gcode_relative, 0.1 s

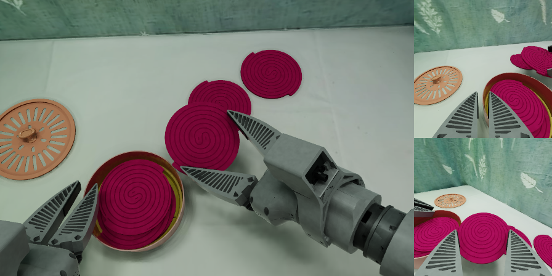R 458 59 90, 56 68 -47, 79 -60 8, 102. L 385 256 59, 81 -10 -58, -13 -99 -1, 22. Camera 272 59 538, 40 1 -92, 2 -100 -1

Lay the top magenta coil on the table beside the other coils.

T1 G91 G1 X15.1 Y-20.6 Z-2.7 A0.0 B0.5 C-3.4 S100.0
T2 G91 G1 X0.1 Y-0.4 Z-0.1 A0.0 B0.0 C0.0 S30.4
